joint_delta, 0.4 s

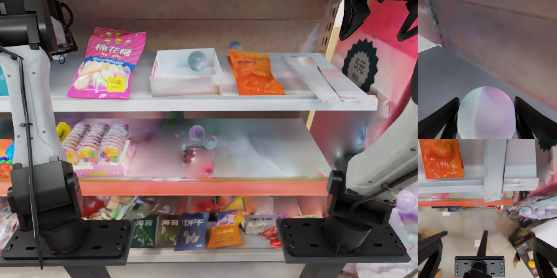R joints -22 63 92 -92 -10 -18, 190 -284 494, 48 1 -88, -1 -100 -2, 98. L joints 20 136 108 10 -15 -9, 625 509 345, 78 55 -30, 59 -80 7, 59. Camera -249 2 598, 80 -2 -60, -1 -100 1

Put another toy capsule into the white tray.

R500500500500500500501 L505335300622618541495
